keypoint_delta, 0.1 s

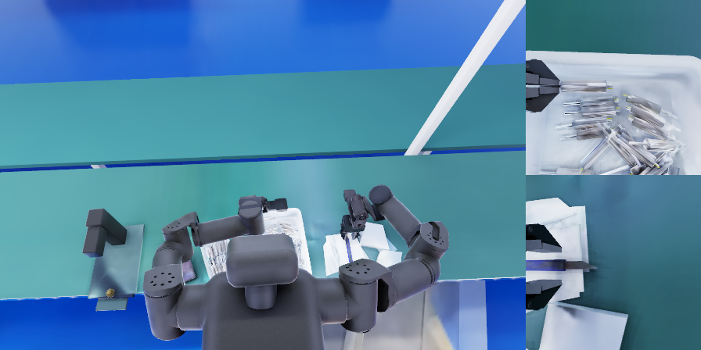R 340 1245 457, 0 98 -18, 100 0 3, 32. L -44 1222 526, 5 99 13, 12 12 -98, 3. Camera 1290, -2 85 52, 100 2 0

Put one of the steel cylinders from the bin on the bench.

R501475492472502518525502521 L467464501506497516518496507
